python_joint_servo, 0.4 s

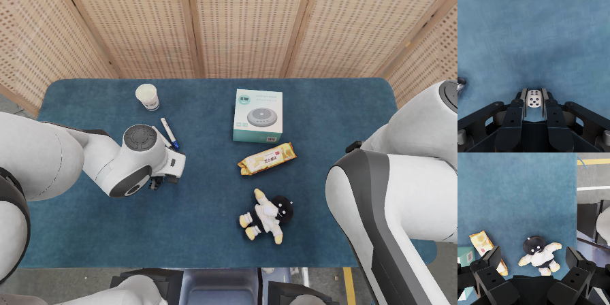R joints 0 -40 0 -154 -1 112 44, 322 -255 299, -3 -2 -100, -100 -2 3, 85. L joints 20 11 -16 -156 42 165 14, 380 247 24, 2 11 -99, -100 9 -1, 16. Camera 159 -9 851, 37 4 -93, 10 -99 0
right.servo_j([-0.004, -0.706, 0.006, -2.694, -0.017, 1.958, 0.772])
right.gripper.move(0.085)
left.servo_j([0.353, 0.199, -0.280, -2.731, 0.725, 2.883, 0.240])
left.gripper.move(0.016)

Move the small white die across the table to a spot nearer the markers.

left.servo_j([0.353, 0.200, -0.281, -2.733, 0.728, 2.883, 0.238])
left.gripper.move(0.042)
